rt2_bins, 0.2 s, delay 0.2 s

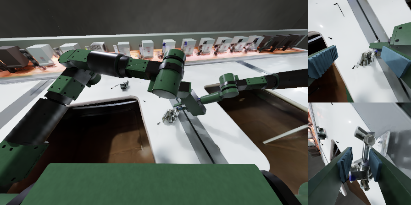R 515 -155 844, 36 57 -74, -38 -64 -67, 29. L 491 -79 964, 51 -11 -85, -21 -98 0, 86. Base. Head 0 46. Camera 138 -1 1283, 69 0 -72, 0 -100 0

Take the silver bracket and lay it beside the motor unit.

0 128 128 130 128 128 128 255 128 128 128 128 128 128 1 128 128 128 128 128
